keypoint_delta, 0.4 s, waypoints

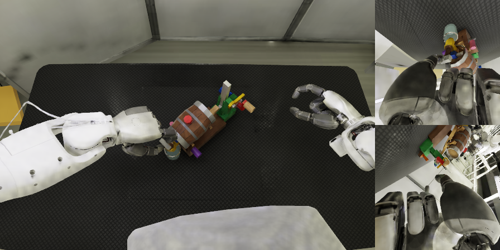R 304 639 367, -82 49 29, -32 2 -95, 33, tips -42 -76 199, -38 -114 199, -18 -77 99, 1 -78 93, 19 -85 82. L -59 655 248, 37 93 3, 69 -29 66, 11, tips -42 88 192, -42 106 193, -21 74 101, -1 77 95, 18 83 84. Camera 786, 0 91 42, 100 0 0

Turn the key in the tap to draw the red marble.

R501500499501500505498500496t500500500i500500500 L501500498491503493505497507l500500500
